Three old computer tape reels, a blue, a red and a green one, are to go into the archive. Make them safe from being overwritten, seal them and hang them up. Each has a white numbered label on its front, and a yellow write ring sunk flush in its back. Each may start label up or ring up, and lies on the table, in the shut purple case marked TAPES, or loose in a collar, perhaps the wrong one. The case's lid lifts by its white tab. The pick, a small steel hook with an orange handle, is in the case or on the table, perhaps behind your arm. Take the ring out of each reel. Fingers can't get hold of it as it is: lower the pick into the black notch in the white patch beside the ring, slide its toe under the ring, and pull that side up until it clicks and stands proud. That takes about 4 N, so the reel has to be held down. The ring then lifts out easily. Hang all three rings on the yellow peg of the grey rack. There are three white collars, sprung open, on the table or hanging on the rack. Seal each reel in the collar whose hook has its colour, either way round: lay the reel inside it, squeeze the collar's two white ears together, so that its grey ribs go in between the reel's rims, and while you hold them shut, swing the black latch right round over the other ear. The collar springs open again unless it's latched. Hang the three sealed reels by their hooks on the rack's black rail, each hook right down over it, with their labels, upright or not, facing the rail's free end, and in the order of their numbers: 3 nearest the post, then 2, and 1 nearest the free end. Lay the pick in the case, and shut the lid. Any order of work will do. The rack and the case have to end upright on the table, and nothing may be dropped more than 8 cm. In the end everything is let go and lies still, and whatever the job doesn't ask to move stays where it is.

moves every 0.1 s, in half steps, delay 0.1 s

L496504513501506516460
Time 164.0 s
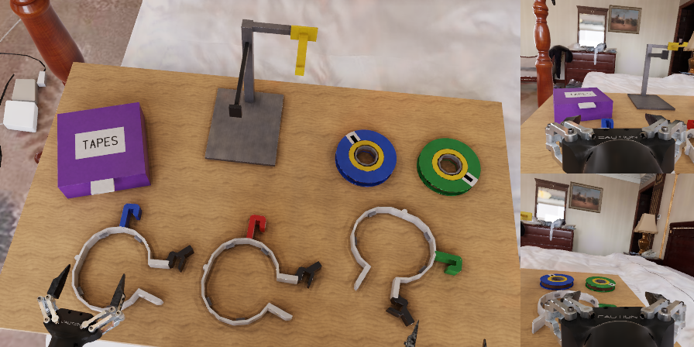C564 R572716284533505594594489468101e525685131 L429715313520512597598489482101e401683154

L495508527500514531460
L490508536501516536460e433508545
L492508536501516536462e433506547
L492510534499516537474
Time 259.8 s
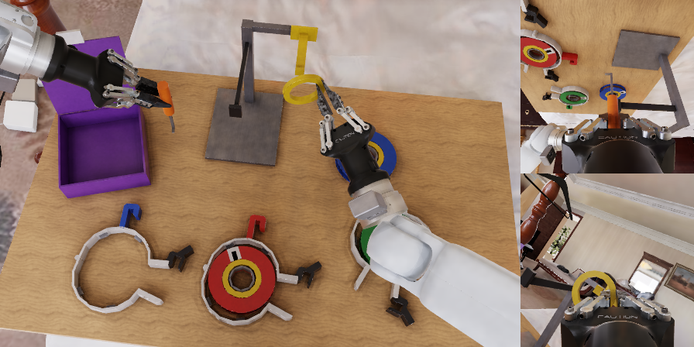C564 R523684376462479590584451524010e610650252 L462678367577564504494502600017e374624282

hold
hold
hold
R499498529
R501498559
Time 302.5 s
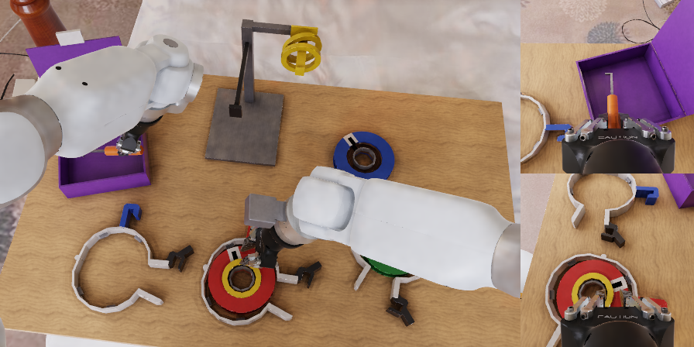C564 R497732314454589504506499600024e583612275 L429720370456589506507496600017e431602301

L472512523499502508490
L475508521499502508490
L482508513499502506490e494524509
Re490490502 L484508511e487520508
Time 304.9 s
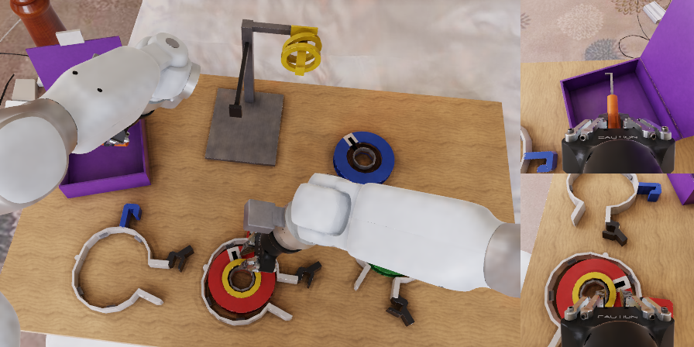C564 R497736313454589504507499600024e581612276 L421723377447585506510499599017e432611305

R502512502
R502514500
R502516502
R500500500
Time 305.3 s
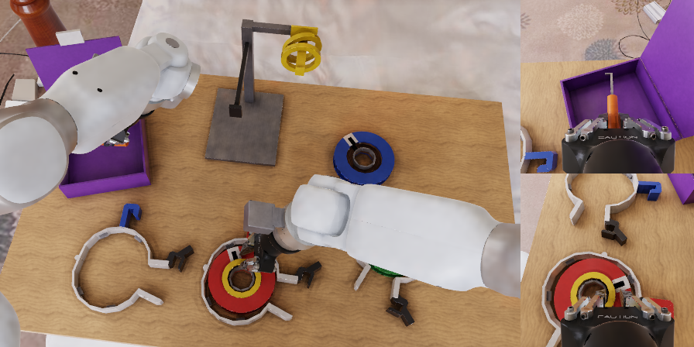C564 R496737314453588504507499600024e581613277 L421723377447585506510499599017e432611305

R500500500
R500500500
hold
R502498500
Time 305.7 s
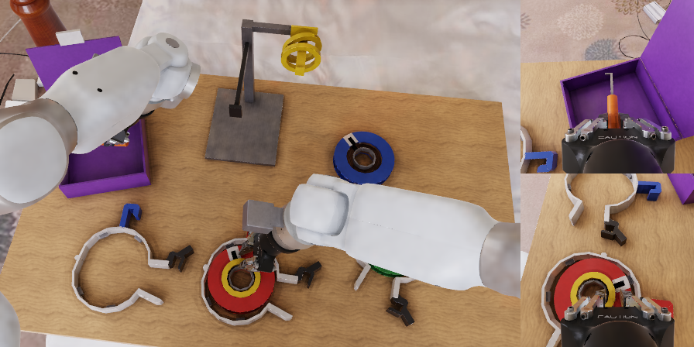C564 R496737314454588504507499600024e581613277 L421723377447585506510499599017e432611305

hold
R500498500500500502475
R500498500500500502475
R500500500500500500485
R500500498500500500490
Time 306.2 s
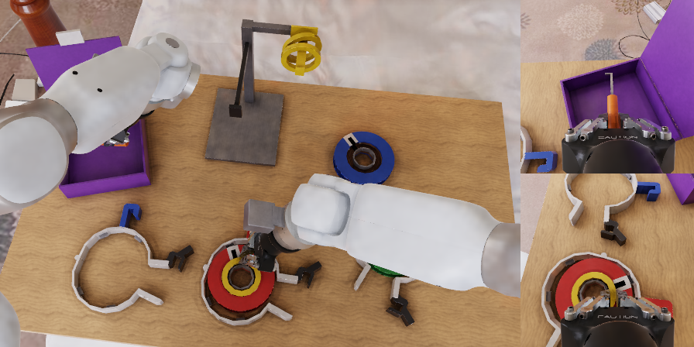C564 R496737314453588504507499600011e581613277 L421723377447585506510499599017e432611305

R500500500500500500490
R500500500500500500490
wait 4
R500482500 L500500502
R500466500 L498500502
R504444511505502503490
R510434521507504505490
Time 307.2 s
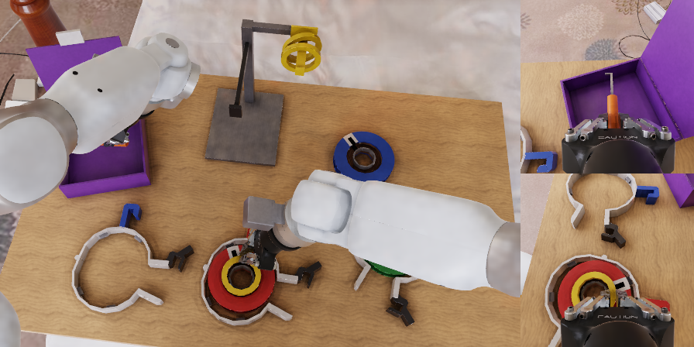C564 R496734314453588504507499600011e581612276 L421723377447585506510499600017e432611305

R513432526509506504490
R519442535513508506490
R525452546516510509490
R528456552516510509490
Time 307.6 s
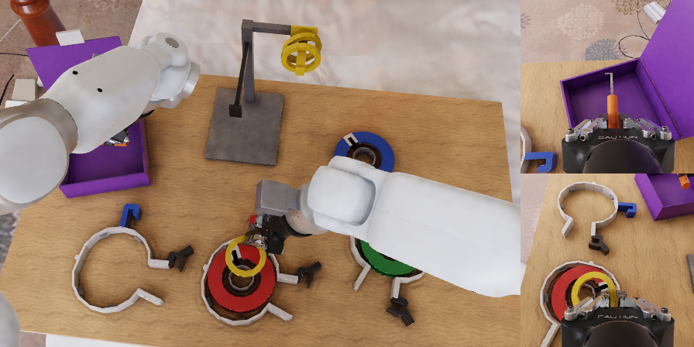C564 R499721320450585514513491599011e588606269 L421723377447585506510499600017e432611305

R516472534511506506490 Le488504500
R516468534513506506490e531510478 Le488504500
R522460543518510509490 L504502497
R525458550518514511490
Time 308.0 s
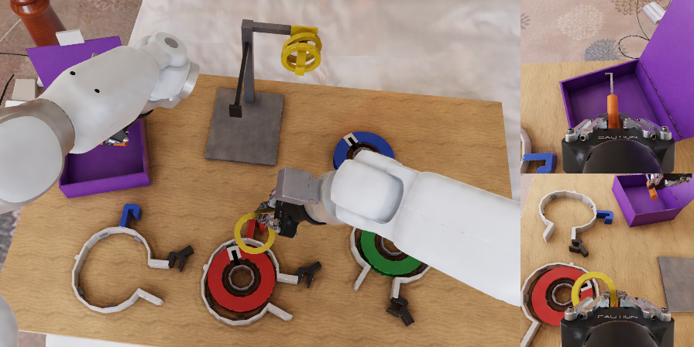C564 R504714329447581526519482596011e594606264 L421723377447585506510499599017e431612305

R525458546521514512490
R525454550527514513490
R518470531518510509490
R513472528518512511490e530526476
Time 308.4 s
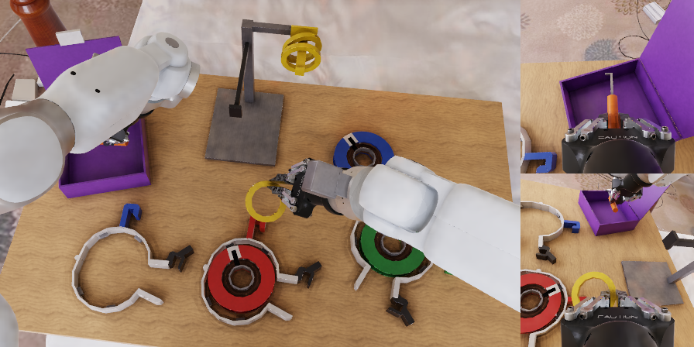C564 R509707339444571543531469590011e602609257 L421723377447585507510499599017e431612305

R517464540527516515490e537536471
R521466537528518517490
R518468533527518515490
R516470532527518515490
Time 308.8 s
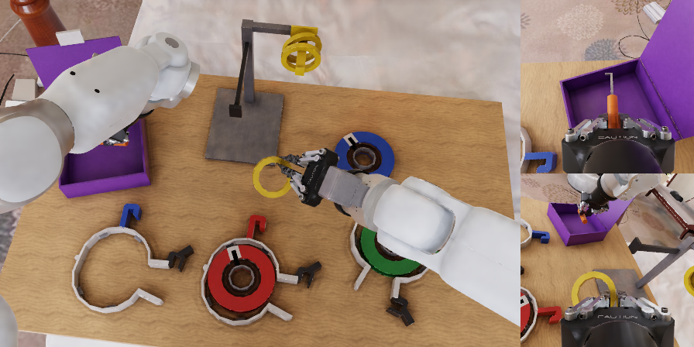C564 R512701348444555563545456578010e608615252 L421723377447585506510499599017e431612305

R516474530528516517490
R515476528530516517490e517548491
R517478527527518515490e512550498
R513478524528518517490
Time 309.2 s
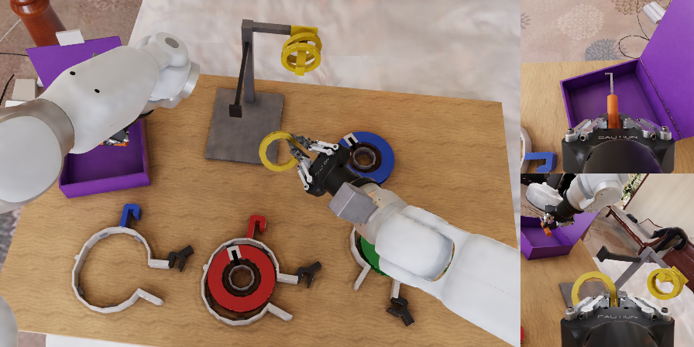C564 R515696356449532580559446560010e611623250 L421723377447585506510499599017e431612305

R513476526528518517490
R515482524527518515490
R513480528529518515490
R516484530527518515490
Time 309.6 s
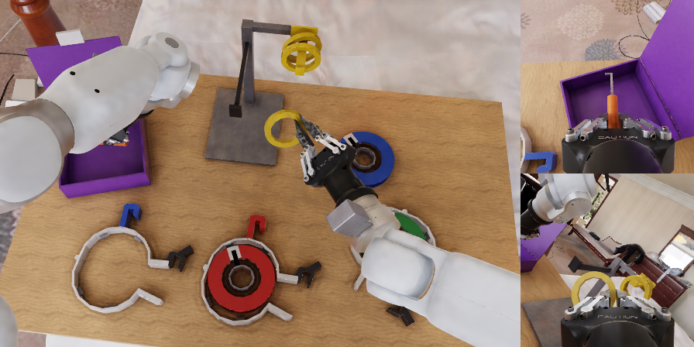C564 R517691363458507591573443538010e611632252 L421723377447585506510499599017e431612305

R516482530527518515490
R515482528525516516490e478558526
R513488524521514512490e480552522
R514490520516512509490
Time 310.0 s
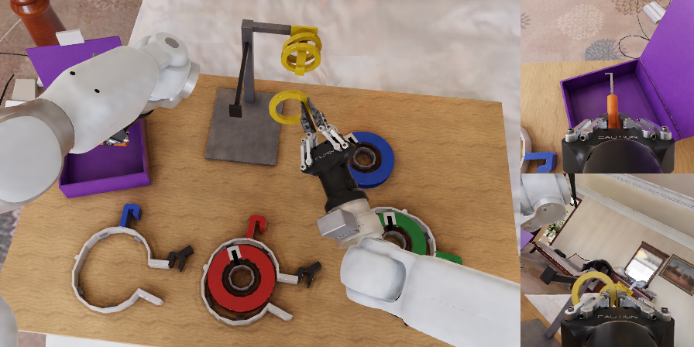C564 R519687370470485594582446518010e607641258 L421723377447585506510499599017e431612305

R506494511509506504490
R506494511509506504490
R506490511511506506490
R504494511509506506490
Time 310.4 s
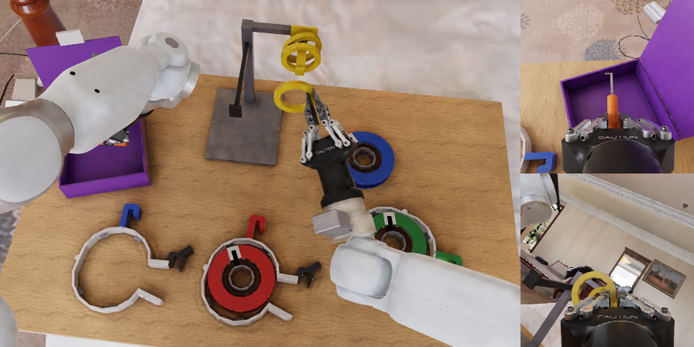C564 R520685373475477594585448509010e604646261 L421723377447585506510499599017e431612305

R508494513509508506490
R506492511511506506490
R504494509509506504490
R505498507
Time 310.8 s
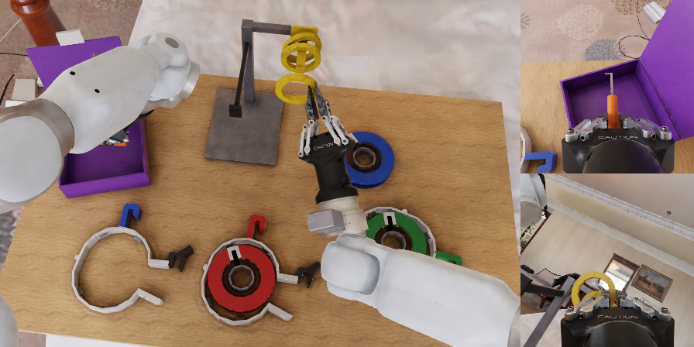C564 R521683376481468593588452501010e601650264 L421723377447585506510499599017e431612305

hold
hold
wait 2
R503502528 L500530500
R505502552 L498556500
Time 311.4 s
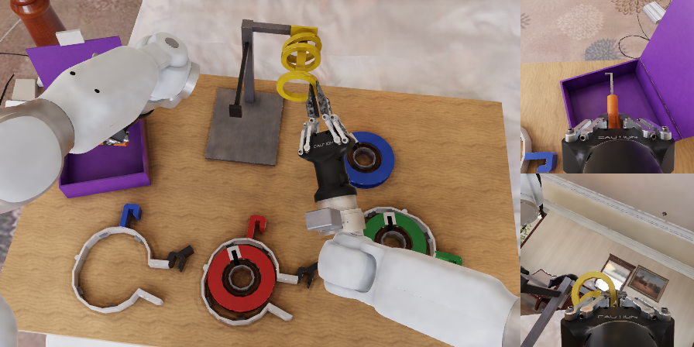C564 R521683377483467593588453500010e600651265 L421724377447585507510498599017e431612305

R505500540 L498544498
R507500535 L500528502
R504502542498500498490 L501526508
R504500542 L500532502
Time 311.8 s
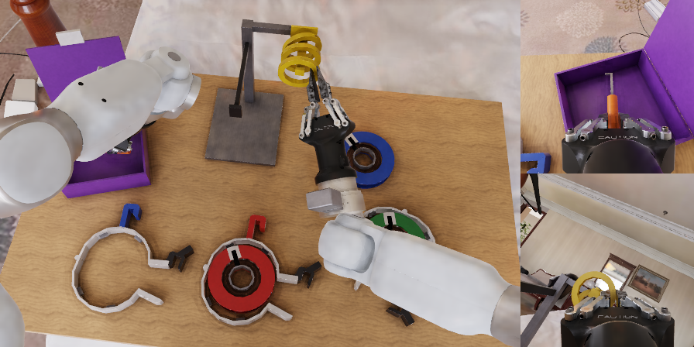C564 R522684386483467593588452500010e597652268 L420732377447585506510499600017e431618307

R502496524e496512501 L503518504
R501504516e496518499 L503510506
R505516515 L503512506e492514501
R503516516 L502514502e490514502
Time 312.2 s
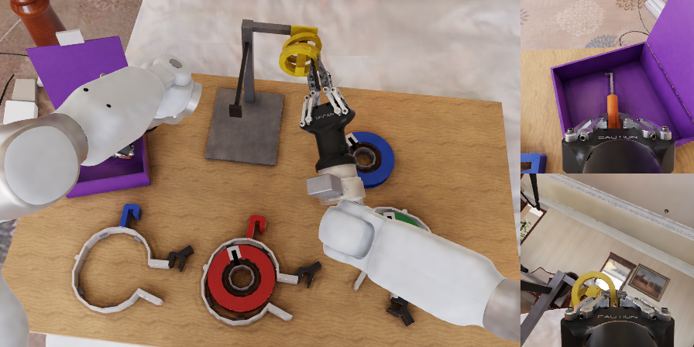C564 R522684390483468593588452500010e595654269 L420736377447585506510499600017e431621307

R500510512 L502512500
R499512506 L500504502
R498514502
R498516500
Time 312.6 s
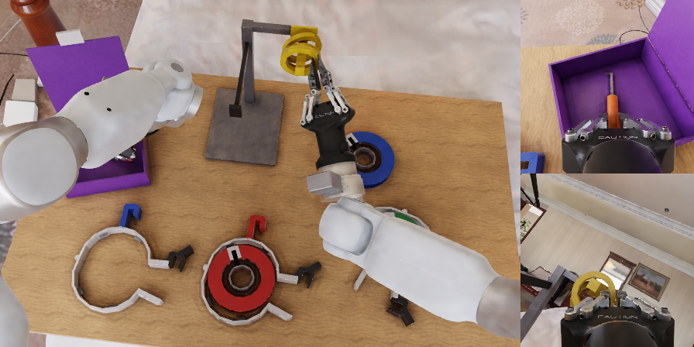C564 R523687393483468593588452499010e594655270 L420738377447585506510499600017e430623308

R500516500
R500512498
R498506498 L500498502500500498516
L500498502500500498516
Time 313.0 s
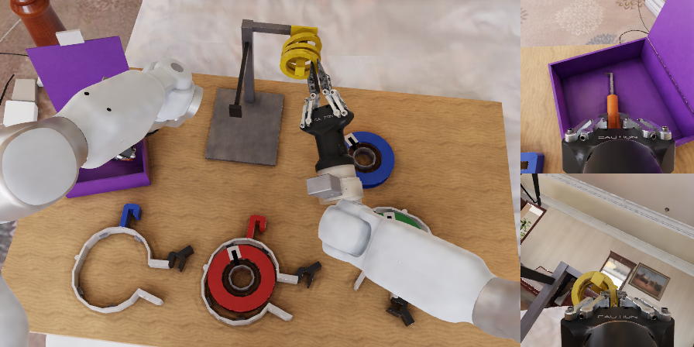C564 R523689393483468593588452499010e593657270 L420738377447585506510499599017e430623308

L500498502500500500513
hold
hold
hold
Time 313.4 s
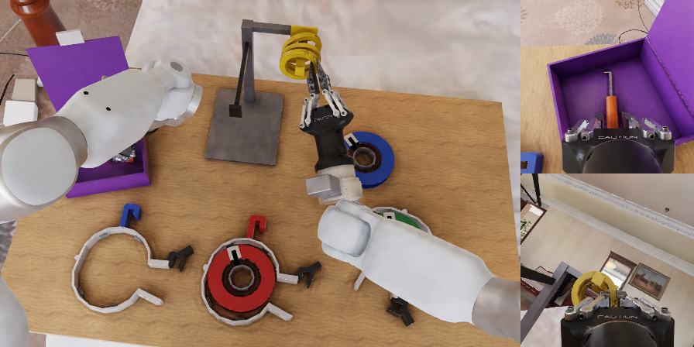C564 R522689393483468593588452500010e593657270 L420738377448585506510499599030e430623308

hold
R500500500500500500514
R500500500500500500513
R500500500500500500511
hold
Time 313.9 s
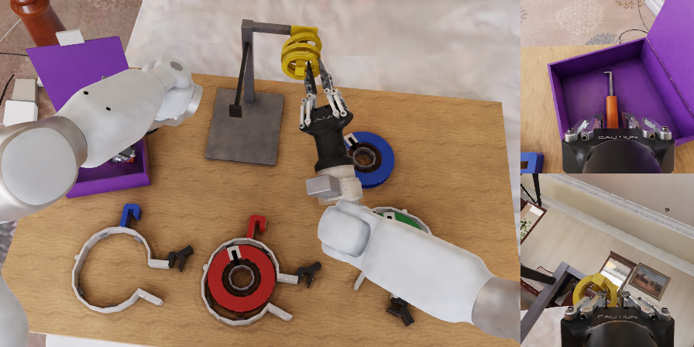C564 R522690393483468593588452500021e593657270 L420738377448585506510499600031e430623308

hold
hold
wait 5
R497500470 L500472500
R493500440 L500442500
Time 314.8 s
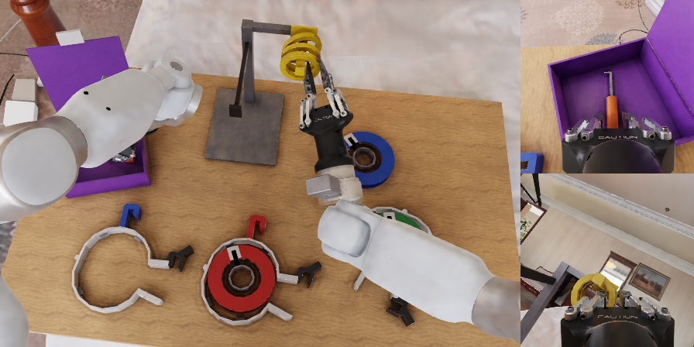C564 R522689392483467593588452499022e593657269 L420737377447585506510499600030e430622308

R488502425 L501424504
R489502453 L498454500
R495504483e510510488 L495456505505498495500
Re506510491 L492444510506496491500
